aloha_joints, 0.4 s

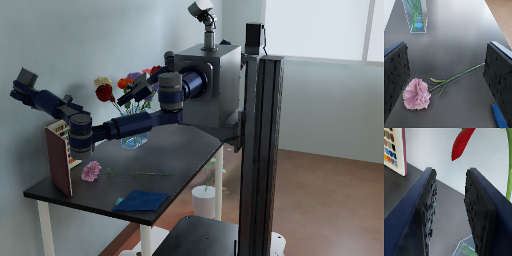R joints -58 87 51 -129 0 102 11, 532 -100 273, 78 24 -58, 43 -87 22, 19. L joints 1 31 -15 -76 -147 86 73, 456 311 345, -9 -88 -46, -100 9 1, 51. Torso joints 507. Base. Camera -493 1564 844, 35 -87 -34, -93 -37 0
[0.026, 0.543, -0.259, -1.327, -2.561, 1.508, 1.267, 0.59, -1.013, 1.522, 0.895, -2.247, -0.002, 1.774, 0.184, 0.22, 0.507, 0.000, 0.000, 0.000]

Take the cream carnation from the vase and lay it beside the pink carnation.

[0.026, 0.543, -0.259, -1.327, -2.561, 1.508, 1.267, 0.60, -1.037, 1.475, 0.928, -2.317, -0.004, 1.739, 0.158, 0.22, 0.507, 0.000, 0.000, 0.000]
